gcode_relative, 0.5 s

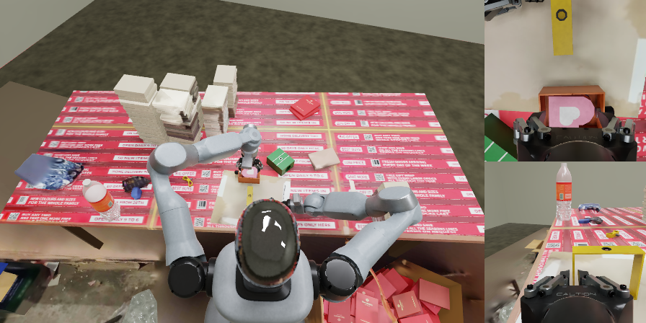R 362 34 43, 4 96 -26, 100 -4 0, 14. L 549 40 75, 12 -1 -99, 9 100 0, 80. Camera -154 36 1192, 56 3 -83, 3 -100 -2

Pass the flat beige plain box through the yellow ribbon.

T1 G91 G1 X-0.4 Y-4.7 Z1.7 A0.0 B0.0 C0.0 S57.6
T2 G91 G1 X0.4 Y0.7 Z1.0 A-0.3 B0.3 C1.3 S79.8
